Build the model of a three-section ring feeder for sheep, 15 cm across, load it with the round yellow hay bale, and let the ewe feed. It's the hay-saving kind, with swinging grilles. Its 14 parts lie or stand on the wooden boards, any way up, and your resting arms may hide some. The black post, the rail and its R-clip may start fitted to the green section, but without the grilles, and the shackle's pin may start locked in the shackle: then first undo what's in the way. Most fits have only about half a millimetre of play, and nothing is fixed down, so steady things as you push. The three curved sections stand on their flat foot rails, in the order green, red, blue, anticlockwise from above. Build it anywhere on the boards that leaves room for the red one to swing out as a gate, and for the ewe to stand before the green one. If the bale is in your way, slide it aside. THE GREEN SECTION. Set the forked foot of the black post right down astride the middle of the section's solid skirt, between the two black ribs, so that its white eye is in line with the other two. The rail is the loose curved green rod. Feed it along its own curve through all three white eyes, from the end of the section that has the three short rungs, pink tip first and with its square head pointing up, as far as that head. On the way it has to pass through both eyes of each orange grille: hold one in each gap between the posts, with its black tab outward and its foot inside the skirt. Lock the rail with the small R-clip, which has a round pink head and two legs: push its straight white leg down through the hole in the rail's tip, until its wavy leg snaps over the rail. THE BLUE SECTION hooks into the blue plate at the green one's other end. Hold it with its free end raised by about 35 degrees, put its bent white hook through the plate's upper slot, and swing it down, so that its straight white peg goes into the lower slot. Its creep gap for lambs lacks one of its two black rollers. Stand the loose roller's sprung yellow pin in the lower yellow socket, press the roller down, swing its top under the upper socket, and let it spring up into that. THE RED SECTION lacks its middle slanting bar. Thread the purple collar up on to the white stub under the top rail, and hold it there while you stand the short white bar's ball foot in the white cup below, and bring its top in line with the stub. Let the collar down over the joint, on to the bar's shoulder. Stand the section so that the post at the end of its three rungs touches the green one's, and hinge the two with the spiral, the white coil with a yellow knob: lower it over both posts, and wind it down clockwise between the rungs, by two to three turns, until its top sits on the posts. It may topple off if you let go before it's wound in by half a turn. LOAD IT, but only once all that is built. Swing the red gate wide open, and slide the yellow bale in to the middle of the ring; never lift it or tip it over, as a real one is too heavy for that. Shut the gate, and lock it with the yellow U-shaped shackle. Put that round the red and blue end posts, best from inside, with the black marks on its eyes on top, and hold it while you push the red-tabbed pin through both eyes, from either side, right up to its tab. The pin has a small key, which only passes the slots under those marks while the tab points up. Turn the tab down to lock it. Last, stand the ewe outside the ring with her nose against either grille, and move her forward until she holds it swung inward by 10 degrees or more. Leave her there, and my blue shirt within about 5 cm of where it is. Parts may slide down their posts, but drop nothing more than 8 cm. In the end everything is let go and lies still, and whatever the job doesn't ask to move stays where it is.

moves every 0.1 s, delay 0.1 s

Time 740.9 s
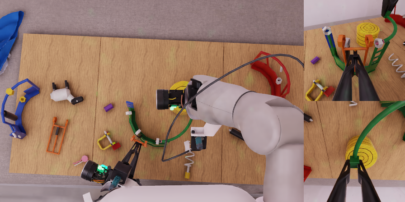C579 R523731289500600498400500500011e548660269 L494733272540525588591498460004e446710207

L504502498503501499496
L504502498503500499496
L504502498503500499496
L503502498502501499496
L503502498502501499496
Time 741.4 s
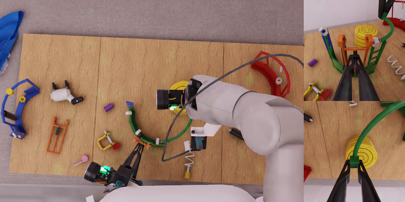C579 R523731289500600498400500500011e548660269 L496734271541519589591499459004e448710207

L503502498503500499496
L504502498503500499496
L503502498
L502501499
hold
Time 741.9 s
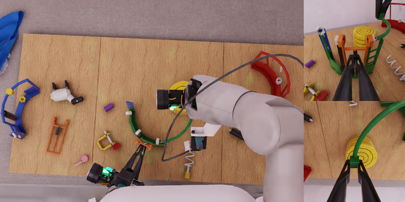C579 R523731289500600498400500500011e548660269 L497735271541515590591499459004e449711207

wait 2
L502500502
R501499500 L502500505
R502499500500499500490 L502499506
L502499505
L502500505
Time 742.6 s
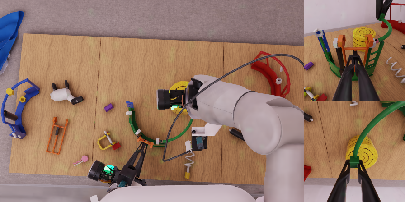C579 R523731289500600498400500499011e548660269 L498735272541515590591499458005e450711208

Re505504501 L502500505
Re506504501 L502499505
L501499503
L500501502
L500503501
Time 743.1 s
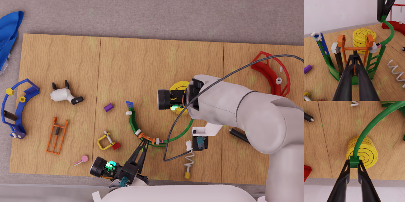C579 R523731289500600498400500499011e549660269 L499734274541515590591499458005e451712209

L500503502
L500503502500500501496
L500503502
hold
L500501501
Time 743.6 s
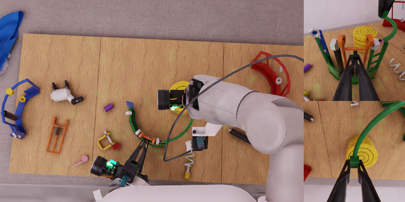C579 R523731289500600498400500499011e550661269 L499736275541516590591500458005e451712210

L500502500
L500503500
L500503501
L500503501
L500503500
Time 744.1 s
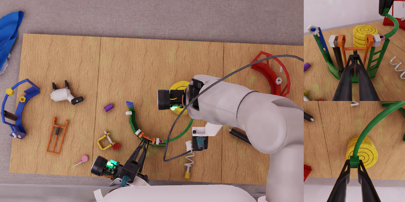C579 R523731289500600498400500499011e550661269 L499738275541516590591500458005e452713210

hold
hold
hold
hold
hold
L500499501
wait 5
R499500497501504500490
R499500495501509500490
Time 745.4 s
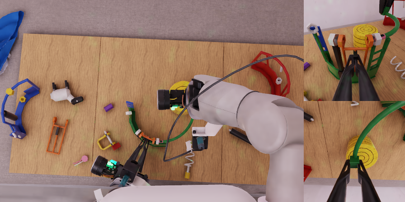C579 R523731289501600499400501500011e550661269 L499738275541516590591500458005e452713210

R499500494500510500490
R499500494500510500490
R498500493500510500490
R498500493500510500490e495494499
R498500494500510500490e493493499
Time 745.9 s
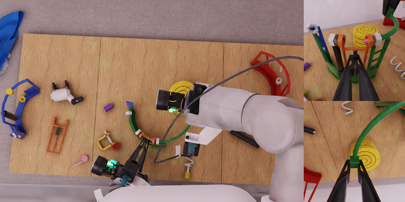C579 R523731286500600499402501519011e552661269 L499738275541516590591500458005e452713210

R498499495501510499490
R498500495500510499490
R498500495500509500490
R499500497500506500490
R498500497500506500490e493494499
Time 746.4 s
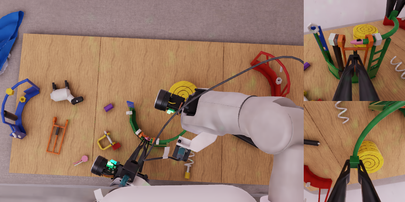C579 R522731283501600499406501535011e551659269 L499738275541516590591500458005e452713210

R498500497500507500490e492493499
R498499498501505499490
R498499497501505500490
R498499497501505500490
R498499498500506500490
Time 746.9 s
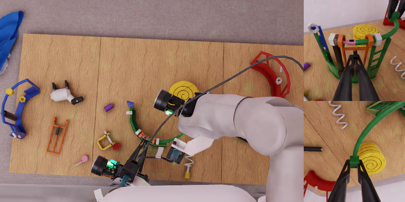C579 R521731281501600499411501545011e549658269 L499738275541516590591500458005e452713210

R498500499500505500490
R498500498501504500490
R497500498501505500490
R497499498500505500490
R497499498500505500490
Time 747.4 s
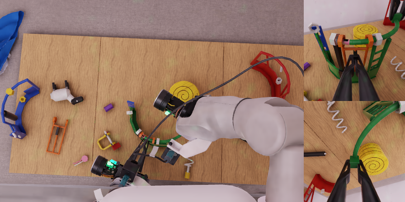C579 R520731280501600498416502554011e549658269 L499738275541516590591500458005e452713210

R497500498501505500490
R497500498501505500490
R498499498500505500490
R498499498500504500490
R498500499
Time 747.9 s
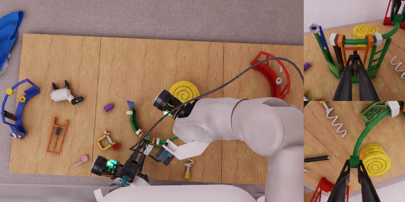C579 R519731278501600498421502562011e548657269 L499738275541516590591500458005e452713210

hold
hold
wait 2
L500500500500500500514
L500500500500500500510
L500500500500500500507
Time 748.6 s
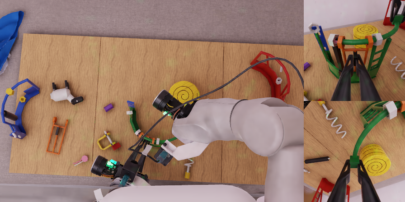C579 R519731278501600498422502562011e548657269 L499738275541516590591500458011e452713210

hold
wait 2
L499500497
L498499495
L497500494
L497500495
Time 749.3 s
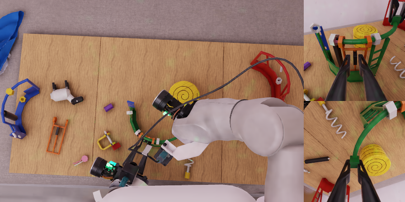C579 R519731278501600498422502562011e548657269 L498738274541516590591500458014e452712209

L498500495
L498500495
L498501496
L499501497
hold
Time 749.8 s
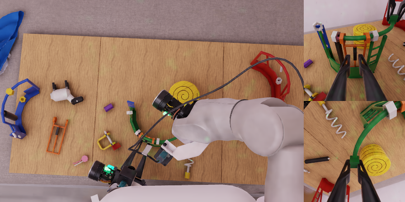C579 R519731278501600498422501562011e548657269 L497737272541516590591500458014e450712208

hold
hold
L499500498
L498499498
L498499497
L499500498
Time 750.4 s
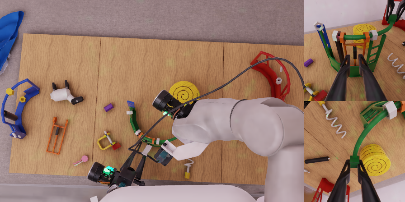C579 R519731278501600498422501562011e548657269 L497737271541516590591500458014e450711207

hold
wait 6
L495512498494503505500e492498505
L483535492483506515500e480493513
L476539492482505518500e477492515
L485519496491503510500e488495508
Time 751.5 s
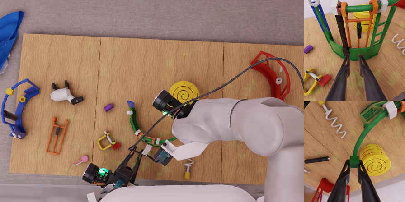C579 R519731278501600498422501562011e548657269 L493746269542535584589505454014e446710209

L496503500498501503500
hold
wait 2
L499500502e500500501
L497502505498500501500e498500506
L495504510494500502500e496499512
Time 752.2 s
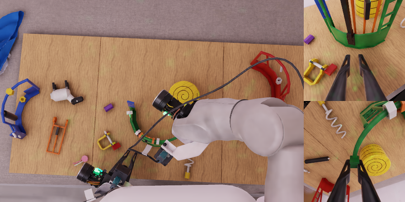C579 R519731278501600498422501562011e548657269 L490749268541542581587507452014e443709212

L493505515491500504500e494497518
L491504518489500506500e492495523
L488503520488501507500e490492526
L484502521486500508500e489489528
L480500521484499509500e489486530
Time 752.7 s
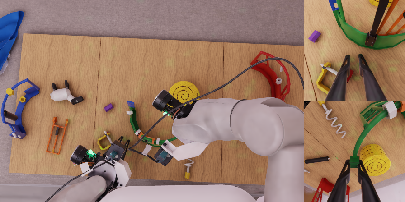C579 R519731278501600498422501562011e548657269 L485752276536561571587505451014e439706222

L478496519482499510500e488482530
L475491517481499511500e488479529
L473487514481497511500e489476526
L472483510481496511500e489474523
L471479506481496510500e490472520
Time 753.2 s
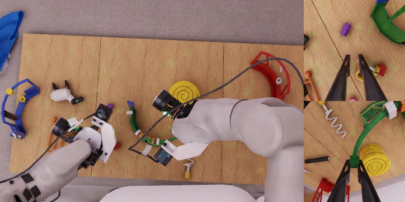C579 R519731278501600498422501562011e548657269 L472749284519588544588504453014e433696236

L472475503481495509500e490471516
L474472499482494508500e491472513
L478471496483494506500e492474509
L481473494485495505500e494477506
L485475493487496503500e495481503
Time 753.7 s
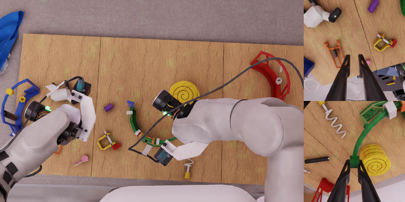C579 R519731278501600498422501562011e548657269 L458736282504599512592501461014e428682243

L488479493490496502500e496484501
L492484495493497502500e497488501
L496491497496498501500e499493501
L499496499e499497500
hold
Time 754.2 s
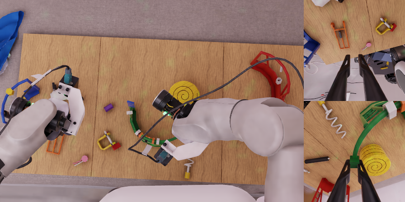C579 R519731278501600498422501562011e548657269 L454728280501600498594499466014e426676244

hold
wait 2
L499503501499500500500e501501501
L496511503497499500500e504504504
L494521504495497500500e507509507
L491529504494495501500e510513508
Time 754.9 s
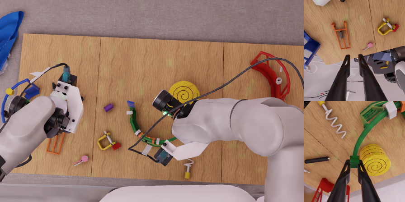C579 R519731278501600498422501562011e548657269 L453730281501600496595498468014e427677245

L489534503493495502500e513515509
L488535500493495502500e514516509
L488533498493496502500e514515508
L489529497494496503500e514514506
L491523497496497503500e511511504
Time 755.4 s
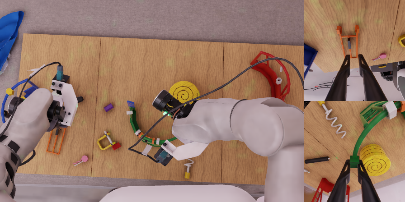C579 R519731278501600498422501562011e548657269 L446746282498599484597498477014e433684249

L494514497e507507502
L498506498e503503501
L500502499
hold
hold
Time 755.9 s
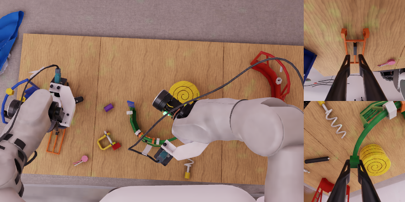C579 R519731278501600498422501562011e548657269 L444751281497598481598499479014e436686250

hold
L501507499
L501512498
L500513497
L500507498
L500506498
L500507498
